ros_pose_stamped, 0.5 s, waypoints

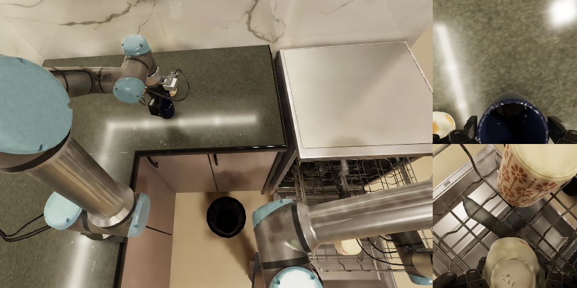R 335 -669 564, -7 16 -98, 43 90 11, 63. L 465 279 911, 0 0 -100, -100 -8 0, 88. Camera 33 -155 1662, 40 21 -89, 33 -94 -7
right_pose: {position: {x: 0.3353, y: -0.6689, z: 0.5641}, orientation: {x: -0.215, y: -0.973, z: -0.071, w: 0.054}}
right_gripper: {position: 0.0630}
left_pose: {position: {x: 0.4646, y: 0.2788, z: 0.9106}, orientation: {x: -0.736, y: 0.677, z: -0.001, w: 0.002}}
left_gripper: {position: 0.0876}

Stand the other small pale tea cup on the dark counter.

right_pose: {position: {x: 0.3358, y: -0.6702, z: 0.5811}, orientation: {x: -0.215, y: -0.972, z: -0.071, w: 0.054}}
right_gripper: {position: 0.0221}
left_pose: {position: {x: 0.4644, y: 0.2788, z: 0.9186}, orientation: {x: -0.736, y: 0.677, z: 0.000, w: 0.000}}
